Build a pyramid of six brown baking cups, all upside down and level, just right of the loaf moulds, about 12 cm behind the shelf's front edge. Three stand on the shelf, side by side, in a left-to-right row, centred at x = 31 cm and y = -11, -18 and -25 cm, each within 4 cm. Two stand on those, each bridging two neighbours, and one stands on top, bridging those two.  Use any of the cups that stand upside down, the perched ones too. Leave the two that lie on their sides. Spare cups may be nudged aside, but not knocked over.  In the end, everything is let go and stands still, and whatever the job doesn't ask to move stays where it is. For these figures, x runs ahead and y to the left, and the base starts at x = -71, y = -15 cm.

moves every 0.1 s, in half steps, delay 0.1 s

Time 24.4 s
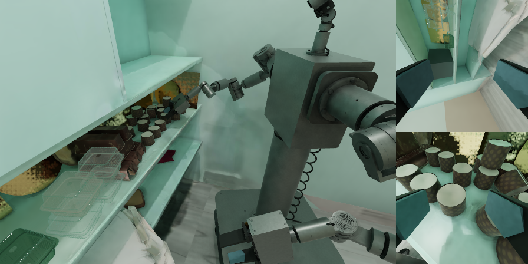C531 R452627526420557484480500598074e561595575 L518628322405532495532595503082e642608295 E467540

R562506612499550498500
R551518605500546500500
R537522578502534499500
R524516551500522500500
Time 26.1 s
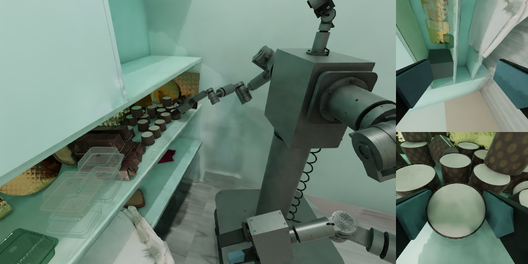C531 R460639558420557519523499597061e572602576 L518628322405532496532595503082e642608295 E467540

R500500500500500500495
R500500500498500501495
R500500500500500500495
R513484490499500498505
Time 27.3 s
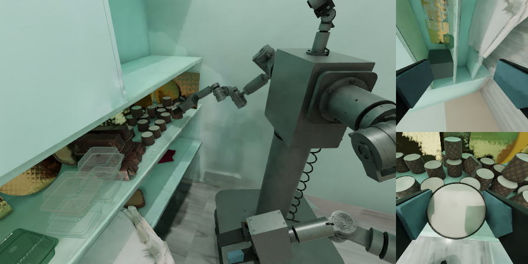C531 R465623528421558520524500597060e558606560 L517628322405532496532595503082e641608294 E467540

R430484388
R416488399
R405492408
R410498420
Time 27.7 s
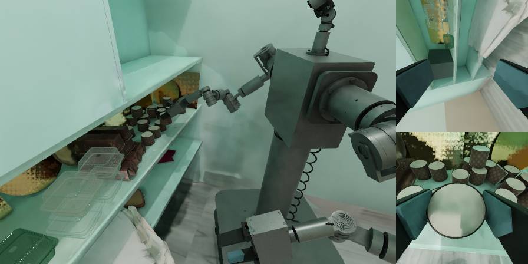C531 R449621506421558520524499597060e543603539 L517628322405532496532595503082e641608294 E467540

R417502427
R441506447
R464506461
R484506482e499498468
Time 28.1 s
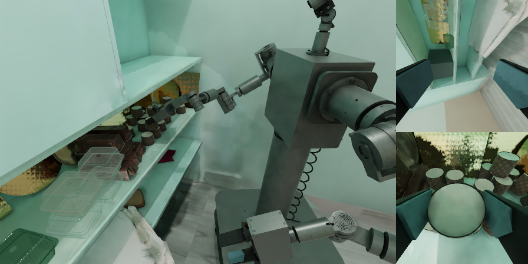C531 R434622493420557519523500597060e534595525 L518628322405532496532595503082e642608294 E467540

R496500493e503504486
hold
hold
hold
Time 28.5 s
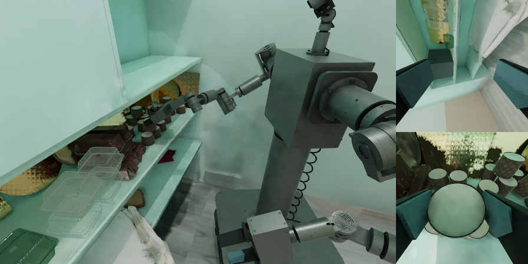C531 R432622490420557519523500597060e534595521 L518628322405532496532595503082e642608295 E467540

hold
R498508501
R498516501
R501514502
R501510502
R500506500500500500515
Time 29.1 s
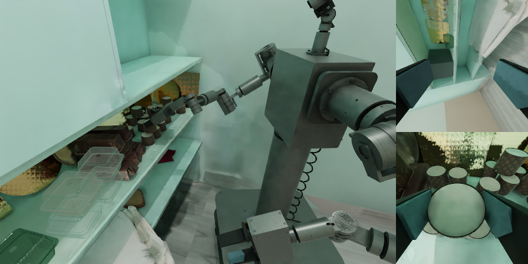C531 R432625491420557519523500597060e534596521 L518628322405532496532595503082e642608295 E467540

R500502500500500500515
R500500500500500500507
hold
hold
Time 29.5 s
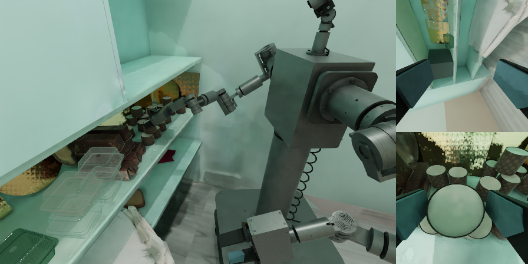C531 R432625491420557519523500597074e535596521 L518628322405532496532595503082e642608295 E467540

hold
R520482495
R540466492
R538456505499494503500
R532452520500490504500
R503458557501484506500e516514568
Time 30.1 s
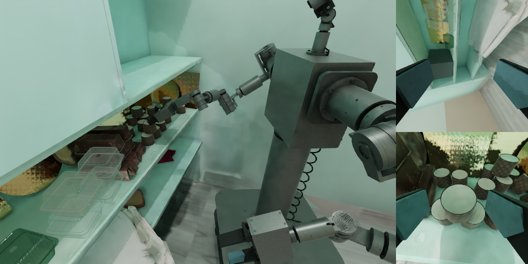C531 R439617489419556516520500598074e536597525 L518628322405532496532595503082e642608295 E467540

R476466586500480507500e520510589
R456496600500480507500
R442522597501478509500
R438556583503480508500
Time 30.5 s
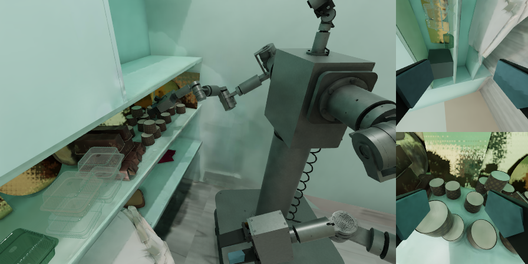C531 R432613505414551502503501600074e540599541 L518628322405532495532595503082e642608295 E467540

R437578569503480508500
R456572543500484504500
R474552526501490502500
R487526510
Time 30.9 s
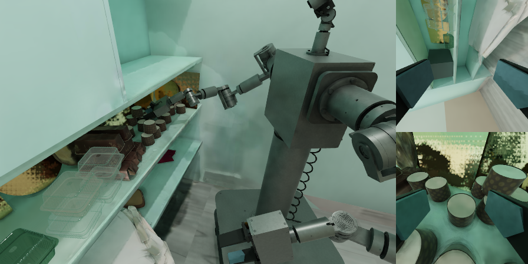C531 R422626517412547492491500600074e543599550 L518628322405532496532595503082e642608295 E467540

R496506505
hold
hold
hold
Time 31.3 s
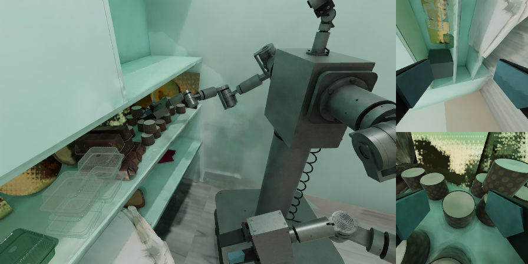C531 R420629518412547490489500599074e543599549 L518628322405532496532595503082e642608295 E467540

R492514498
R482528497
R474536495
R472540496
R479530497
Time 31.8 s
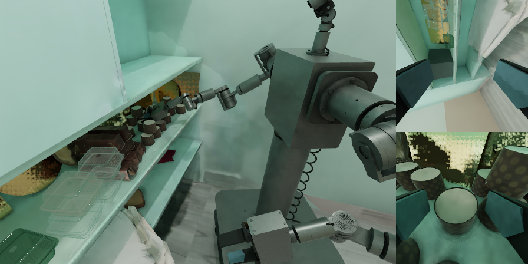C531 R416636518412547490489499599074e541599545 L518628322405532496532595503082e642608295 E467540

R486520497
R493508500500500500480
R497502499500500500480
R499500498498500501493
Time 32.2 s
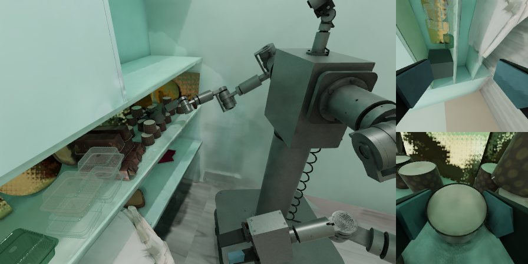C531 R414639518413547490489499599061e539599541 L518628322405532496532595503082e642608295 E467540

R500500500500500500495
R500500500500500500495
R500498500500500500495
R494476499500500500505
R487452498
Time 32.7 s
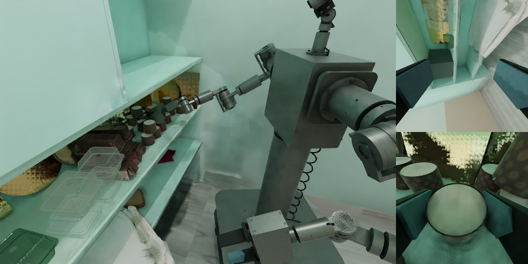C531 R413638517412547490488500599061e539598541 L518628322405532496532595503082e642608295 E467540

R505436492501494502500
R527432486500490500500
R565440479500488500500
R594446470501486502500
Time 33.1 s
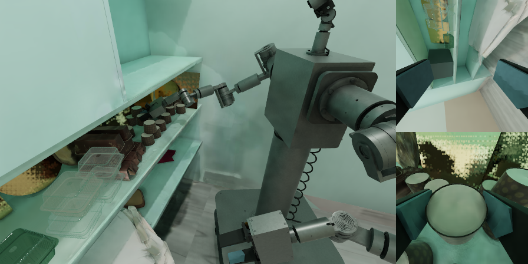C531 R417625514413547485483500599061e539595549 L518628322405532495532595503082e642608295 E467540

R595456474500486500500
R579456479498488501500
R554480485500492500500e528514523
R533506489500494500500e523518507
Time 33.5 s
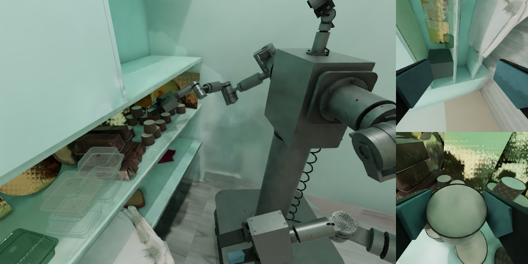C531 R433616508414546478475500597061e547597560 L518628322405532495532595503082e642608295 E467540

R515530491
R503544498500496500500
R500528500
R501508502
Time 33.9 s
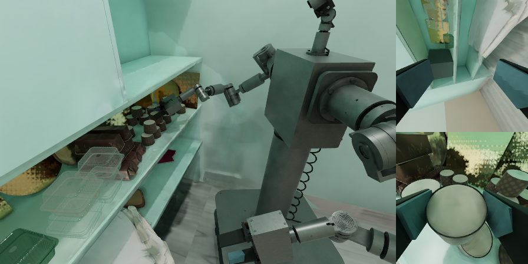C531 R437621508415546475472500596061e551600561 L518628322405532496532595503082e642608295 E467540

hold
hold
R499508498
R497518499
R500516500
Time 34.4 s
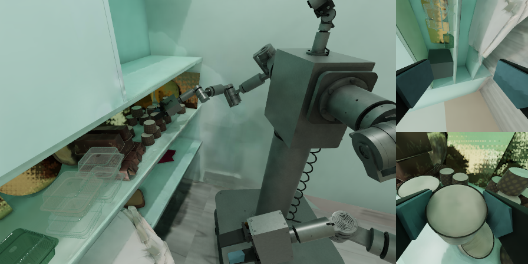C531 R437623508415547475471500596061e552601561 L518628322405532496532595503082e642608295 E467540

R500510500
R500504500500500500514
R500502500500500500514
R500500500500500500508
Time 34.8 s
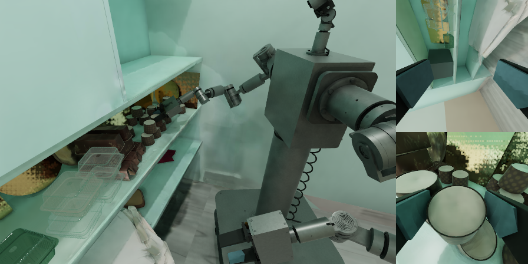C531 R437625508415547475471499596070e552602560 L518628322405532496532595503082e642608295 E467540

hold
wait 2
R525498506
R547494511
R566492534500518496508
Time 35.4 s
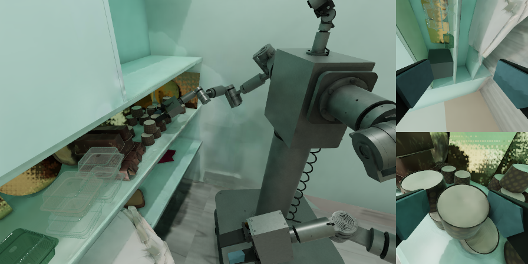C531 R441624507415546474470500596074e554603561 L518628322405532495532595503082e642608295 E467540

R575488557500536493508
R559494576499544491500
R540500595498548489500
R513516598499548491500
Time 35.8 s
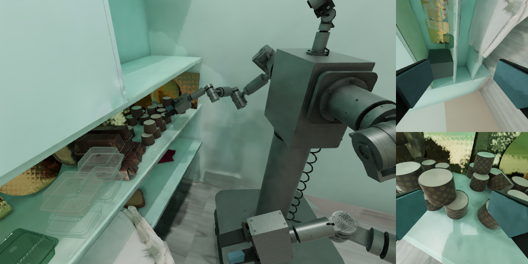C531 R454623523414552498498500600082e561607562 L518628322405532496532595503082e642608295 E467540

R492530594499546491500
R484530569499536491500
R479522541500524496500
R487512517501512497500e490506480
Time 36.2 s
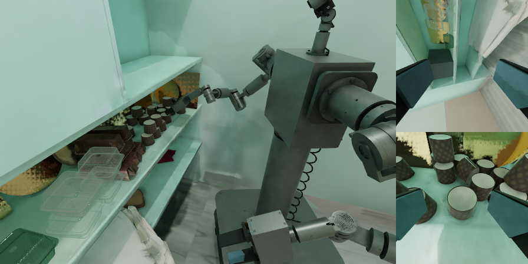C531 R453629541421557523528500596082e560609558 L518628322405532496532595503082e642608295 E467540

R498502504e500506488
hold
hold
hold
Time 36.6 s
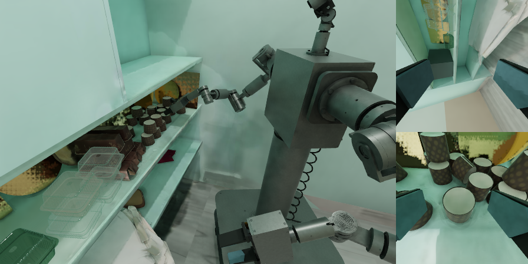C531 R452630542423558526531499595082e558609556 L518628322405532496532595503082e642608295 E467540

R490514504
R483528506
R477536509
R473540510
R479532508
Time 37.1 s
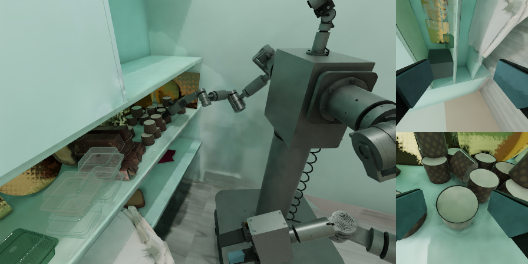C531 R448636544423558526531499595082e558609555 L518628322405532496532595503082e642608295 E467540

R487522506
R494510501500500500472
R498502501500500500472
R500498500498500501486
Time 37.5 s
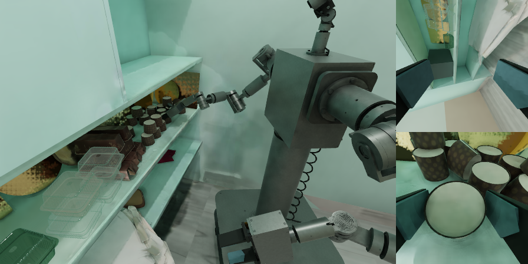C531 R445640545423558526532499595064e557610554 L518628322405532496532595503082e642608295 E467540

R500500500500500500495
R501502502500500500495
R500500500500500500495
R502478496500500500505
R504458491
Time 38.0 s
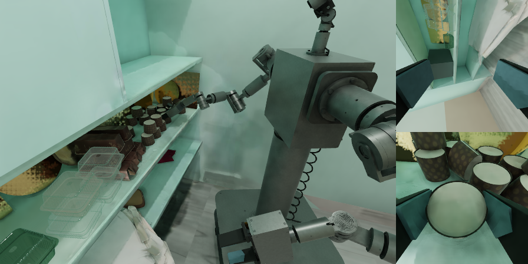C531 R445639544423558526531499595060e557609554 L518628322405532496532595503082e642608295 E467540

R503428479
R506406472
R503394456
R500392439
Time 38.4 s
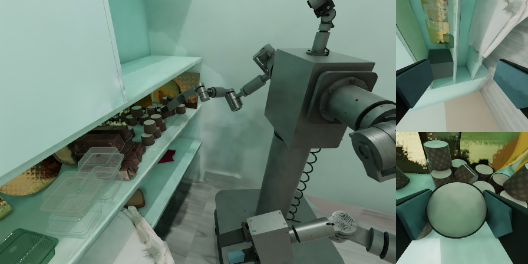C531 R447623540423558527532499595060e552606553 L518628322405532496532595503082e642608294 E467540

R491408421
R486424410
R476454397e450476411
R465478390e459478403
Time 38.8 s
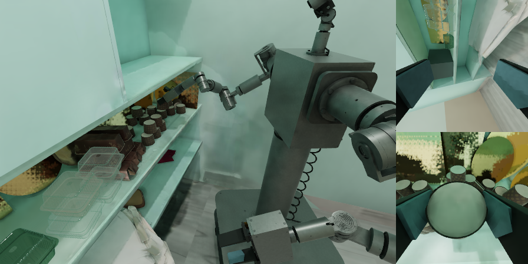C531 R445606524422557527532499595060e540599541 L518628322405532496532595503082e642608294 E467540

R459506396
R456518410
R468522437
R479516459
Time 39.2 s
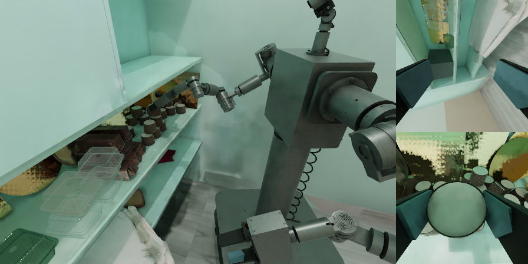C531 R437608504423558526531500595060e534595525 L518628322405532496532595503082e642608294 E467540

R490510480
R499502494
hold
hold
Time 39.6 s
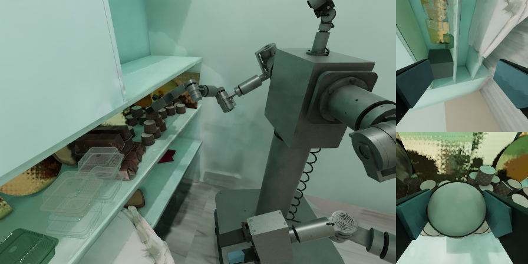C531 R435609500422558526531500595060e533594521 L518628322405532496532595503082e642608295 E467540

R499508498
R499516498
R500514500
R501510502
R500506500500500500515
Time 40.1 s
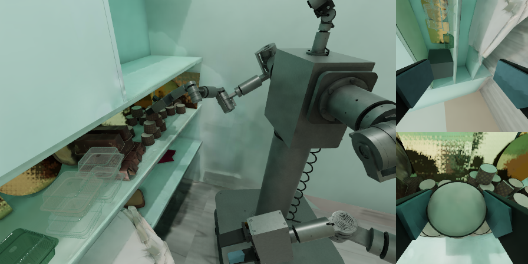C531 R434611500422557526531500595060e533595521 L518628322405532496532595503082e642608295 E467540

R500502500500500500515
R500500500500500500507
hold
hold
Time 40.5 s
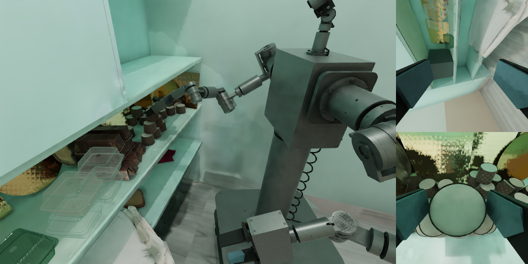C531 R434612500422557526531500595074e534595521 L518628322405532496532595503082e642608295 E467540

hold
R517492494
R538484488
R562478478500500500508
R579474472500500500508
R586480468
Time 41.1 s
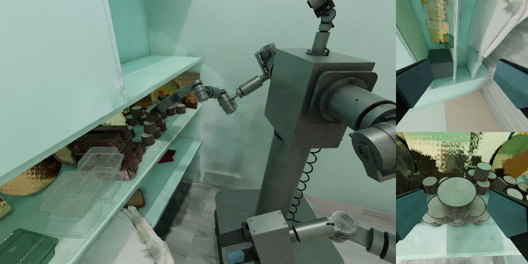C531 R444608498422557527532500595080e536598521 L518628322405532496532595503082e642608295 E467540

R589490468
R566496473
R543498483
R521500492
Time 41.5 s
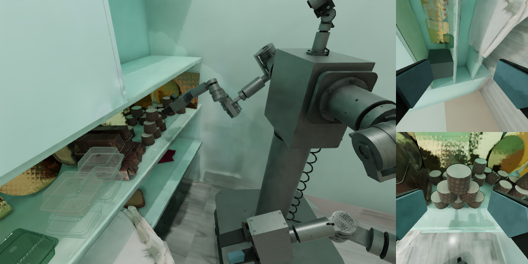C531 R459605492422557526532499595082e539602518 L518628322405532496532595503082e642608295 E467540

R505502497
hold
hold
hold
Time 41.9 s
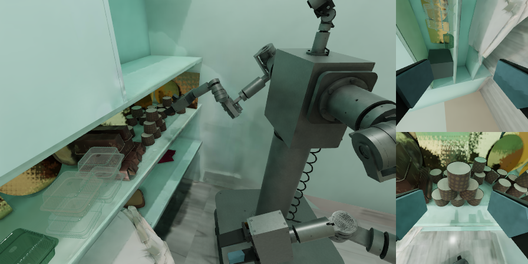C531 R462605491422557526532500595082e540603517 L518628322405532496532595503082e642608295 E467540

hold
hold
hold
hold
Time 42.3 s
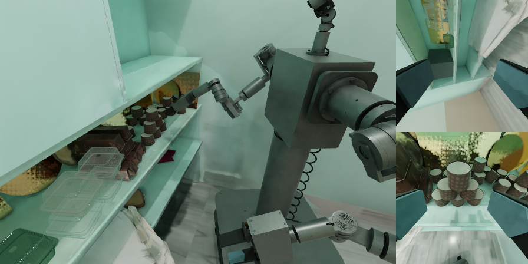C531 R462605491422557526532500595082e540603517 L518628322405532496532595503082e642608295 E467540

hold
hold
hold
hold
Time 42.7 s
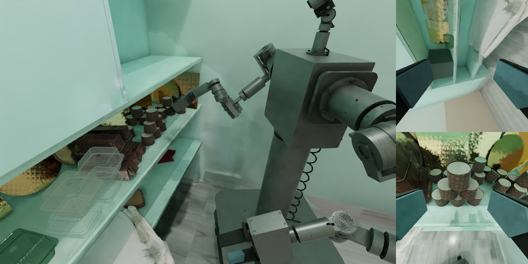C531 R462605491422557526532500595082e540603517 L518628322405532496532595503082e642608295 E467540

hold
hold
hold
hold
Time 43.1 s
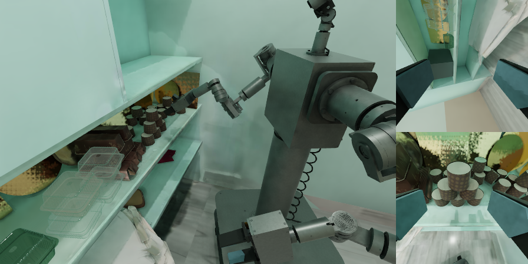C531 R462605491422557526532500595082e540603517 L518628322405532496532595503082e642608295 E467540

done
